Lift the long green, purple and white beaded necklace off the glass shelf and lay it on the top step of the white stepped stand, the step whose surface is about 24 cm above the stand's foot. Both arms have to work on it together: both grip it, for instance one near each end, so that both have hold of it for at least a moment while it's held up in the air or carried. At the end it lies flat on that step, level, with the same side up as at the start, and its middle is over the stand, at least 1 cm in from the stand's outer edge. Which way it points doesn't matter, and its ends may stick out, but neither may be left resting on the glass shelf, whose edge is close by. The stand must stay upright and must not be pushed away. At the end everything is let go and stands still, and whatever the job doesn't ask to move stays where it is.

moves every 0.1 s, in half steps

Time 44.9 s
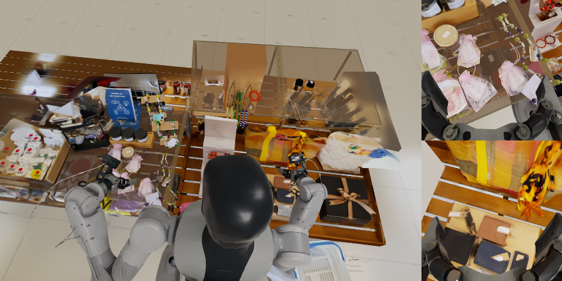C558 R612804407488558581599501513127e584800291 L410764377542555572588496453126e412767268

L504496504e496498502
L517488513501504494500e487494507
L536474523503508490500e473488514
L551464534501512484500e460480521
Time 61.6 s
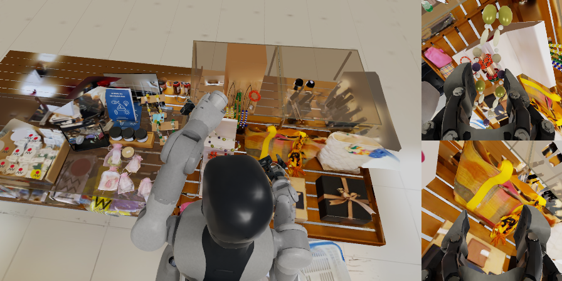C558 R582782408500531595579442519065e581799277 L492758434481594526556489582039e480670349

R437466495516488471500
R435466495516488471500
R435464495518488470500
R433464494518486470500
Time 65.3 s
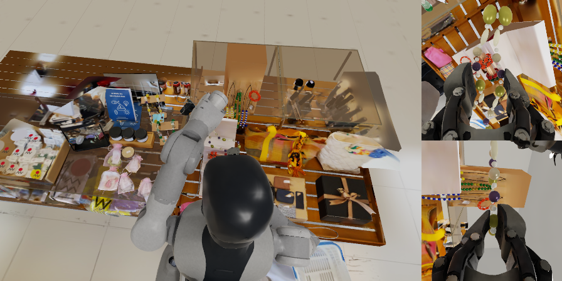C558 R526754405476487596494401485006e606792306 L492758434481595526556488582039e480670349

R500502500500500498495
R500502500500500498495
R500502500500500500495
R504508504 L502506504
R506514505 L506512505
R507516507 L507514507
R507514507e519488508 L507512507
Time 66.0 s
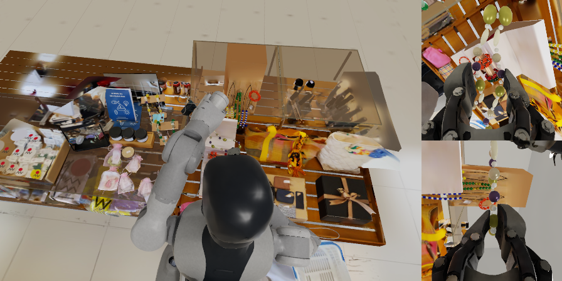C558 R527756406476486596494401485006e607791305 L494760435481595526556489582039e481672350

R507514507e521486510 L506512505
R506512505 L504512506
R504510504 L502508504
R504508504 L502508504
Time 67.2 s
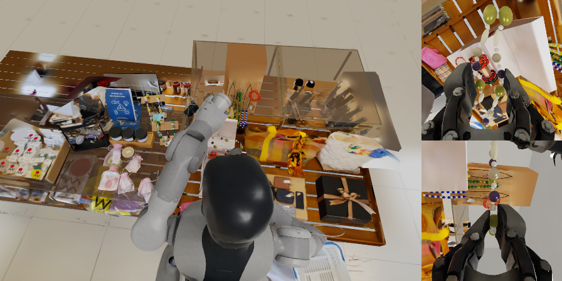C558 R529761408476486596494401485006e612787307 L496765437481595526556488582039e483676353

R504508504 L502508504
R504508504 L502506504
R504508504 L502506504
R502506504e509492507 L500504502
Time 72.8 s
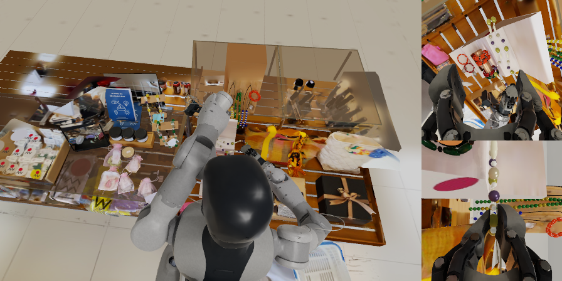C558 R546804435433498574503400500006e616780318 L497758434480594527555488582074e489674346

R498506498
R500504498
hold
hold
R500502500500498500540
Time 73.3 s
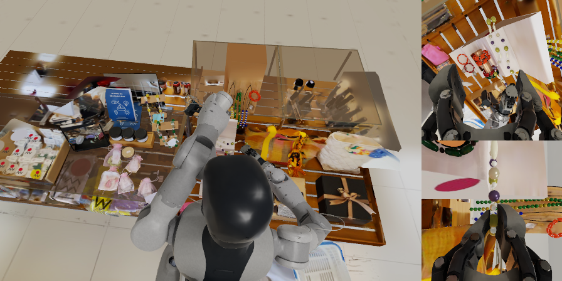C558 R546805434433499574502400501011e616780318 L497758434480594527555488582074e489674346

R500502500500498500540
R500496502502500500540
R500492502502500500535
R500494502502500502522
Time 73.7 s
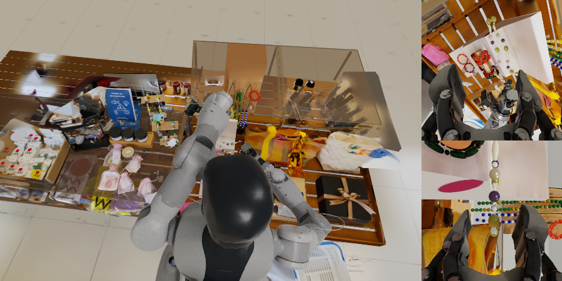C558 R546805434432499573502400500064e616780318 L497758434480594527555488582074e489674346

R502496502500500502510
hold
hold
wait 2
R507500493
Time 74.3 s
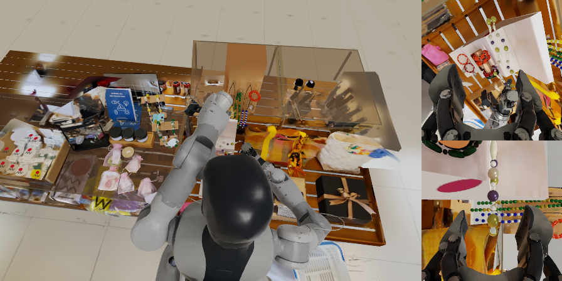C558 R546805434432499573502400500070e617780318 L497758434480594527555488582074e489674346

R515500487
R528498472
R537492459
R542472452
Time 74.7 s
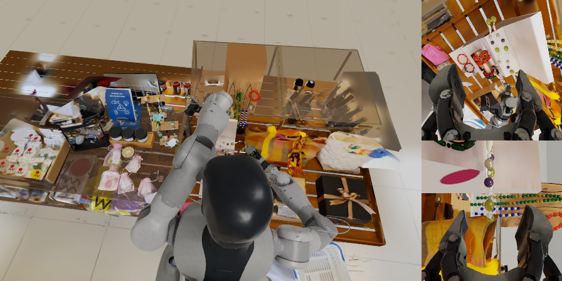C558 R552803428432499573503400500070e622777313 L497758434480594527555488582074e489674346

R542454450
R533450461
R522456472
R509476485
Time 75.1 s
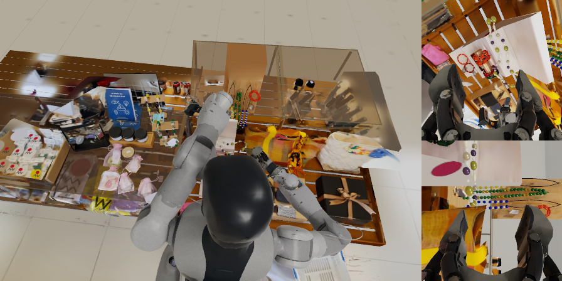C558 R558793422432498573503400500070e630771306 L497758434480594527555488582074e489674346

R504494496
R500504498
R502504498
R502504498
R502504498
hold
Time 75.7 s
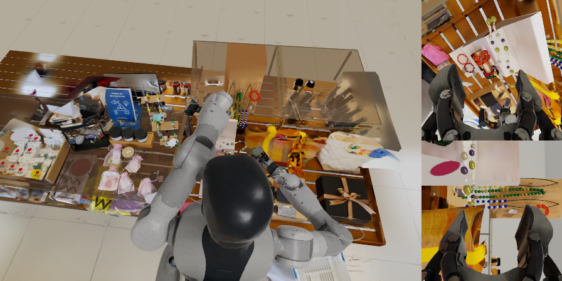C558 R558793421432498573503400500070e630770305 L497758434480594527555488582074e489674346

hold
hold
hold
hold
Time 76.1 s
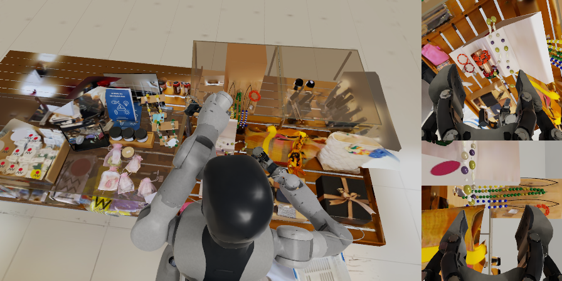C558 R558793421432499573503400500070e630770305 L497758434480594527555488582074e489674346

hold
hold
hold
hold
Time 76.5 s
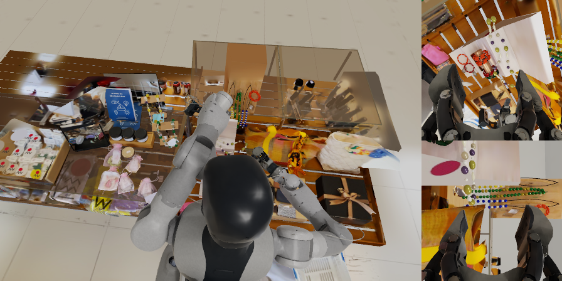C558 R558793421432499573503400500070e630770305 L497758434480594527555488582074e489674346

hold
hold
hold
hold
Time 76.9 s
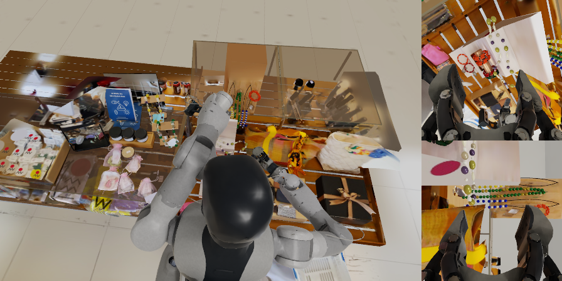C558 R558793421432499573503400500070e630770305 L497758434480594527555488582074e489674346

done
